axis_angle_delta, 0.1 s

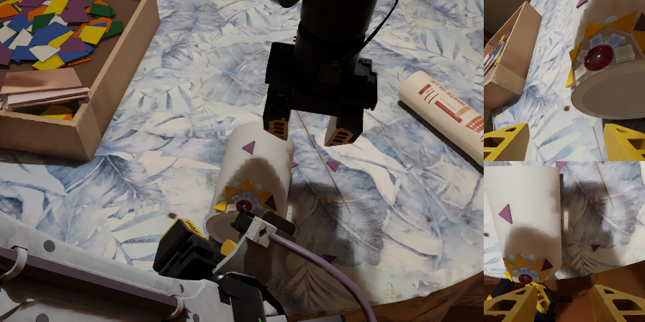R 264 -14 184, 2 3 -100, -21 -98 -3, 39. L 188 98 86, 92 14 -36, -13 -77 -63, 53. Camera -52 70 546, 61 -2 -79, -3 -100 1

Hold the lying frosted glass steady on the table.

right position: -0.1 -0.2 -0.3; rotation: -0.96 0.27 -0.10 0.5; gripper: 4.0
left position: -0.1 -1.1 1.0; rotation: -0.72 -0.67 -0.15 3.1; gripper: 5.4
